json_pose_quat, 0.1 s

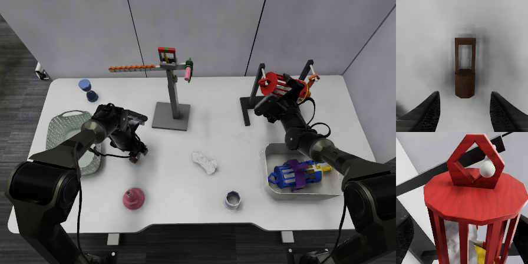R 493 -240 185, 95 6 -32, 31 -41 86, 93. L 341 229 65, -1 0 -100, -47 -88 0, 47. Camera -1 11 857, 46 0 -89, -1 -100 0
{"right": {"position": [0.493, -0.240, 0.185], "rotation": [0.298, 0.673, 0.454, 0.503], "gripper": 0.093}, "left": {"position": [0.341, 0.229, 0.065], "rotation": [0.000, 0.970, -0.242, -0.004], "gripper": 0.047}}

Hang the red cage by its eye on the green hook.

{"right": {"position": [0.500, -0.239, 0.193], "rotation": [0.307, 0.662, 0.453, 0.513], "gripper": 0.094}, "left": {"gripper": 0.048}}
